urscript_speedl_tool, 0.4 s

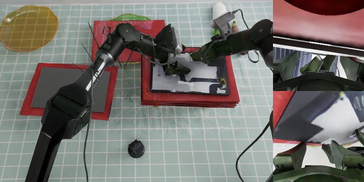R 191 660 467, -56 76 32, -72 -25 -65, 57. L 138 663 443, 86 50 -4, -4 14 99, 91. Camera 813, -2 89 45, 100 2 0

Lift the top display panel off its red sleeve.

speedl(in_tool([-0.001, 0.001, -0.001, 0.00, 0.00, 0.00]), a=5) # right
rq_move(112) # right
speedl(in_tool([0.020, -0.083, -0.009, 0.09, 0.01, 0.05]), a=5) # left
rq_move(24) # left
